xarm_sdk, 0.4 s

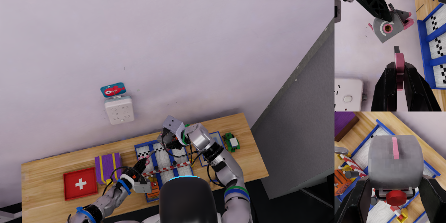R 340 12 159, 17 52 -84, 83 -54 -16, 50. L 266 113 160, 78 -59 -23, -32 -5 -95, 8. Camera -32 31 1159, 44 -1 -90, -5 -100 -1
right.set_servo_cartesian([340.0, 12.2, 158.6, -169.1, -31.3, 51.4])
right.set_gripper_position(533)
left.set_servo_cartesian([266.2, 112.7, 160.1, -103.9, -13.1, -123.8])
left.set_gripper_position(83)

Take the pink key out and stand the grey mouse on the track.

right.set_servo_cartesian([321.7, 16.3, 170.6, -178.5, -28.7, 74.4])
right.set_gripper_position(85)
left.set_servo_cartesian([229.2, 133.7, 171.4, -100.7, -31.4, -116.7])
left.set_gripper_position(5)
